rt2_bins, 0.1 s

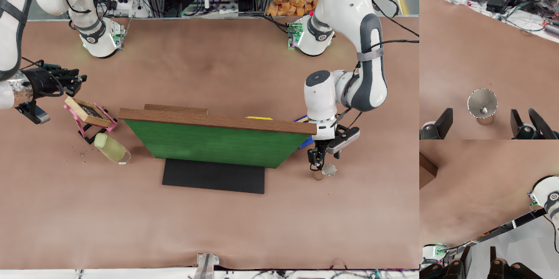R 426 -383 395, -64 35 -68, -57 -81 13, 26. L 642 453 137, 55 34 -76, 52 -85 0, 75. Camera 870 30 1042, -34 -1 -94, 0 100 -2

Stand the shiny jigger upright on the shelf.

0 128 128 128 128 128 128 178 130 129 125 128 128 128 29
